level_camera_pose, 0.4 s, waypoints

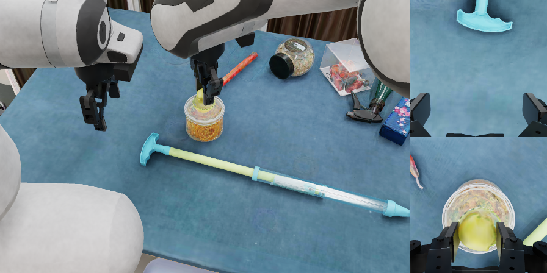R -2 605 623, 0 100 0, 36 0 -93, 34. L -197 609 571, 0 100 0, -15 0 -99, 85. Camera 722, 0 77 64, 100 0 0
R499651406500600500536500407034 L451652393500600500485500401085

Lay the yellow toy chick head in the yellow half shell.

R499652405500600500536500407000
